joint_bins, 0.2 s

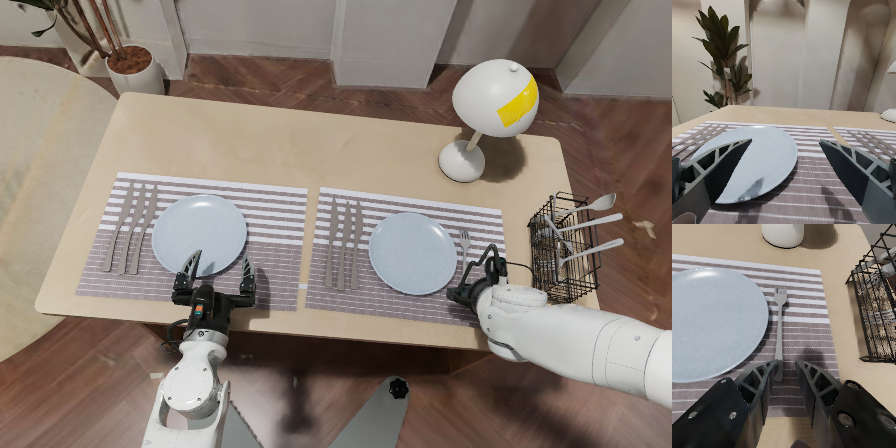R joints -154 37 109 -106 129 -1 -33, 452 -349 45, 51 -16 -85, -11 -99 12, 27. L joints 109 -92 -87 -102 0 -1 1, 478 170 73, 99 -2 -12, -2 -100 4, 84. Camera 148 9 849, 48 -7 -88, 1 -100 9

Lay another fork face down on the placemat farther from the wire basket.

156 106 112 115 113 129 131 84 128 128 128 128 128 128 128 254
